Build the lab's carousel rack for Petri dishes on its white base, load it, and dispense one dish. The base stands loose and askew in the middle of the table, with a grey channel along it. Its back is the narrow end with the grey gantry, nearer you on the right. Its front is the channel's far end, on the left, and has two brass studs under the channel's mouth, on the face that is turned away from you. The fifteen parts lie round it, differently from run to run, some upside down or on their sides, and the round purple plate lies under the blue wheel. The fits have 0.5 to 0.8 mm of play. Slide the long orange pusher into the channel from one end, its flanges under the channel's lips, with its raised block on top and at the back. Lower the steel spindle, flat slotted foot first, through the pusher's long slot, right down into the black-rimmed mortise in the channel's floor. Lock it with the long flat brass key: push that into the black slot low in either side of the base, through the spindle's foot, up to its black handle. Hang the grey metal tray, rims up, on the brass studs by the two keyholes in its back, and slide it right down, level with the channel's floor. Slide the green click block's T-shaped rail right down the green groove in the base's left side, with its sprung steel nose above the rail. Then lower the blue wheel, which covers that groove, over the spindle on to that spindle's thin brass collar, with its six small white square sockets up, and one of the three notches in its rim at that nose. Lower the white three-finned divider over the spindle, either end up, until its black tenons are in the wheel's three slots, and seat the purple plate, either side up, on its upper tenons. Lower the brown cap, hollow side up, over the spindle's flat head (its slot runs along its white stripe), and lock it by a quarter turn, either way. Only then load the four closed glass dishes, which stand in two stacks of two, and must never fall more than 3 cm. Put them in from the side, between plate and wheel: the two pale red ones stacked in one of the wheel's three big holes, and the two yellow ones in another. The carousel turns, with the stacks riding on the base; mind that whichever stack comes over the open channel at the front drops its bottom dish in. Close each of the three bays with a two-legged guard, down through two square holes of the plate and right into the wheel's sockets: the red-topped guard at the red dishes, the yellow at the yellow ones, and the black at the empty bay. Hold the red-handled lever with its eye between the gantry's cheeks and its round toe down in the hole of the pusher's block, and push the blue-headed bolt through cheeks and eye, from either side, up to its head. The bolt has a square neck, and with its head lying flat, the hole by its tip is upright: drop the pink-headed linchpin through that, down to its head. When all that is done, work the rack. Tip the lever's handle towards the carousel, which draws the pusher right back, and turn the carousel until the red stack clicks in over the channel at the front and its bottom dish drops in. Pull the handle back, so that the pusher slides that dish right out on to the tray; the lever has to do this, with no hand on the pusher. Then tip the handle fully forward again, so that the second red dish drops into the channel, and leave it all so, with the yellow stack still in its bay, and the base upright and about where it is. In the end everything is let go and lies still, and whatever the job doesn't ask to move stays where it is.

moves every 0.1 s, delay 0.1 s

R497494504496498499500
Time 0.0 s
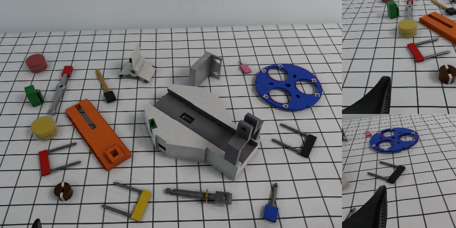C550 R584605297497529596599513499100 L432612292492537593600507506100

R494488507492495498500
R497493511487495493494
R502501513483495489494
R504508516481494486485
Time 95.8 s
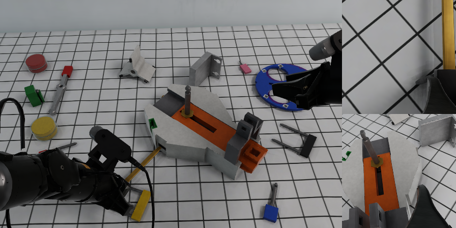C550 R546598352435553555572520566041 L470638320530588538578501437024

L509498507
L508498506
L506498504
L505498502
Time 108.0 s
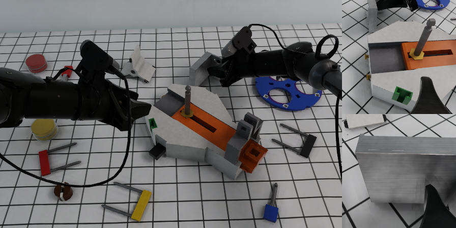C550 R521634403427549547555502584029 L483603344570555545562484423035

R503500504
R503500504
R503500503501502499472
R502500502500501500472
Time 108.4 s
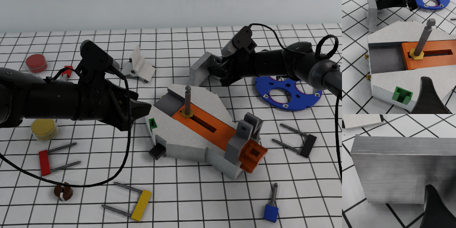C550 R522634404428549549556501583015 L483603344570555545562484423035

R501500501500500500485
hold
hold
hold
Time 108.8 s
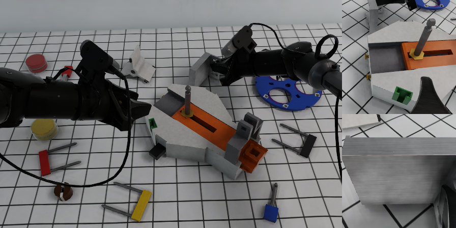C550 R522634404428549549557500582004 L483603344570555545562484423035

hold
hold
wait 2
R500489499
R500479499500500499497
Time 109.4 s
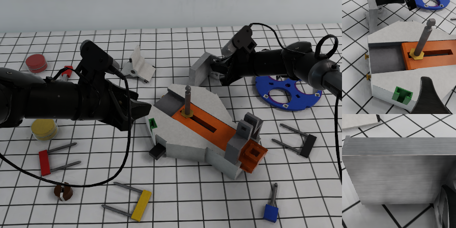C550 R522634404428549549557501582004 L483603344570555545562484423035

R502469497503500492497
R502459495505499487497
R504454495509499482497
R504455494510500480497
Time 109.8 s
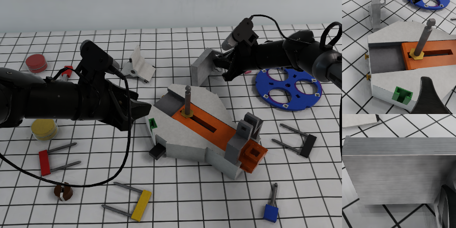C550 R523627403433555549555494583004 L483603344570555545562484423035

R507459495512501480497
R509461497514502480497
R509459498516502481497
R508457499517502481497
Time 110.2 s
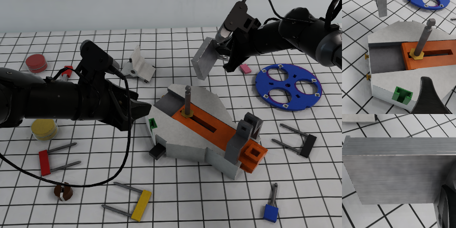C550 R524615401447563556549469581004 L483603344570555545562484423035

R506453498519501483497
R503451497520500484497
R497450495521499486497 L499504500496497501500
R494449494522498487497 L498508501493494503500
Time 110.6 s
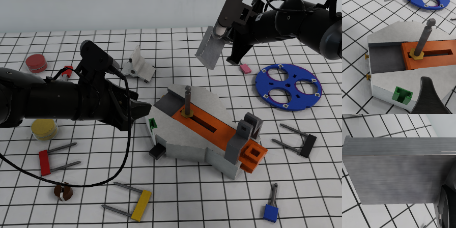C550 R525604399458561567539446574004 L483603344570555545562484423035

R487449491523496489497 L502506499490492505500
R482450488524494490497 L508501498489492506500
R476454484524493493497 L515491497491493507500
R473456480524491495497 L518485497493494507500
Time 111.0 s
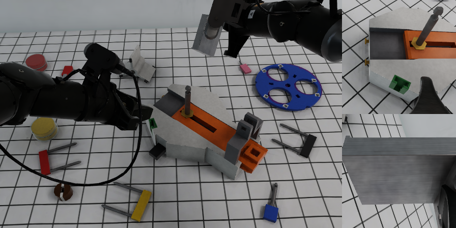C550 R521593396460552576528428564004 L484605343564563543568479430035

R479466485519493498497 L514487499496495505500
R480468482518492499497 L513483502499494505500
R478468477520491499497 L514479503500492505500
R484472481517492499497 L512481504501493504500
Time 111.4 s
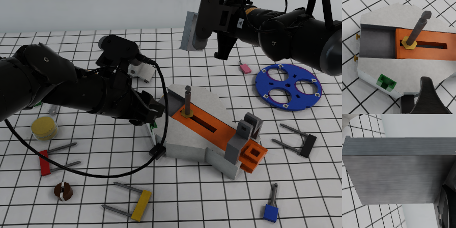C550 R513586389454539580519416551004 L490601341557571542573479436035

R487469476519491499497 L513476506504491502500
R490466470520489499497 L516473509506489500500
R502464466521489498497 L519470512509485496495
R513462466521489497497 L520470514510484492495
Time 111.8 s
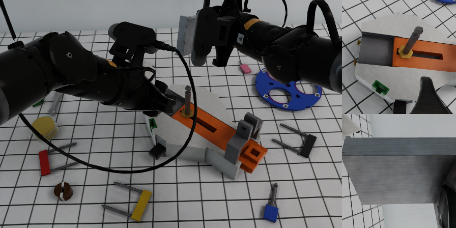C550 R510581380446527580510408538004 L494594342551571549580482443034

R515466473518491498497 L516476513510487492500
R521470473516492497497 L513482513509488490500
R522473469514492495497 L512486512509488488500
R521475468513492495497 L511489510508490488500
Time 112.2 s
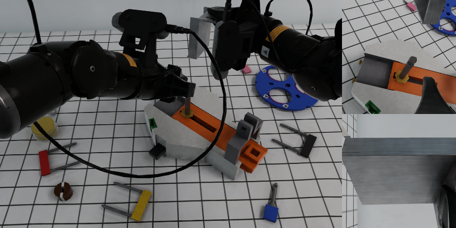C550 R516574371440518578502403523004 L499589346549561563586479454031

R514477465512490494497 L510491510508489485495
R508480461511488495497 L508491510508488483495
R501484464509488496497 L506492510507488479500
R496487469507489498497 L504493509507488477500
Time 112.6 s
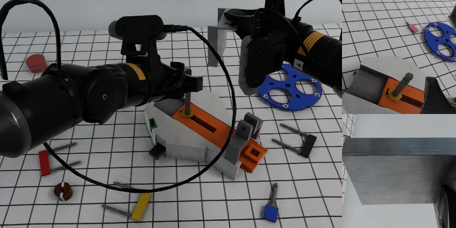C550 R520570362433515573492401514004 L500589348548551572588469463027

R496489480504493500497 L502493508506490477500
R498491488503496502497 L500493507504490475500
R501492494502498502497 L500494505502492475500
R501492496502499502497 L500495504502493475500
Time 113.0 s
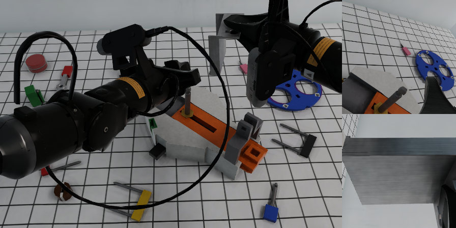C550 R519569356429515568489401510004 L500587350548533581580446474027

R502492497502499502497 L500496503500495475500
R502491497502500503497 L500496502499497475500
R501493497 L501496500497499475500
R500495498 L502496498496500475500
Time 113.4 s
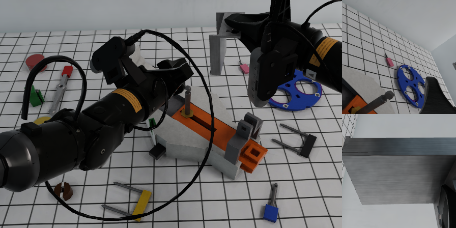C550 R519567355428513568490401509004 L499586351550521584564426480027

R500497500 L504497496495502475500
L505497495494503475500
L506498494493504475500
L507498493492505476500
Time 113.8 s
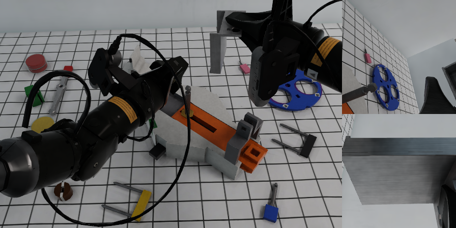C550 R519567355428512569491401508004 L500586350554512583541410486027

L508499492491506477500
L509499492491507477500
L510500491490508478500
L511501491489509479500
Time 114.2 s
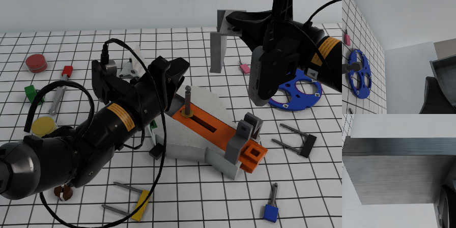C550 R519567355428512569491401508004 L501585348559506580519402493027

L512501493489509481500
L513501494490509483500
L510500496493506489500
L509499499496505492500
